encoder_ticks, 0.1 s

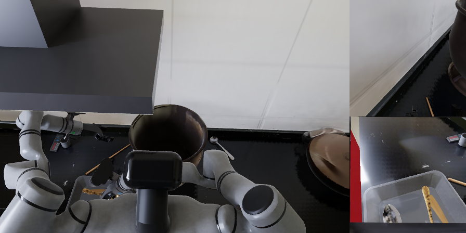R joints 71 128 -135 -79 -143 -60 201, 236 225 57, 17 55 -82, 95 -31 -1, 8. L joints -40 -92 54 43 117 87 -107, 489 256 128, 43 -58 -70, -80 -59 0, 66. Camera -202 -34 930, 71 -1 -70, 2 -100 3
2853,3507,507,1153,418,1368,4338,8,1597,998,2661,2542,3381,3033,831,66

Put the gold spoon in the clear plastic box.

2849,3513,491,1184,417,1400,4335,0,1597,998,2661,2542,3381,3033,831,66
